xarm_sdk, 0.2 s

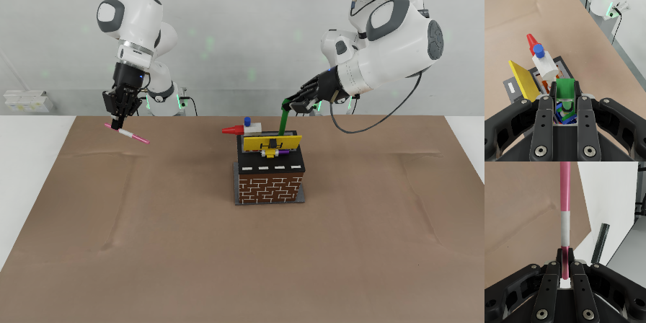R 501 -381 304, 65 -30 -70, 63 -30 72, 11. L 471 90 356, -30 -64 -71, -90 43 -1, 23. Camera 1058 -40 876, -60 1 -80, 0 100 1
right.set_servo_cartesian([500.6, -380.8, 303.7, 134.2, -0.1, 64.9])
right.set_gripper_position(102)
left.set_servo_cartesian([470.8, 90.2, 356.1, -179.1, -45.1, -116.1])
left.set_gripper_position(222)

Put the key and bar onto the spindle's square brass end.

right.set_servo_cartesian([500.7, -380.8, 303.8, 134.2, -0.2, 64.8])
right.set_gripper_position(0)
left.set_servo_cartesian([470.0, 92.1, 347.1, -177.3, -44.3, -118.0])
left.set_gripper_position(0)
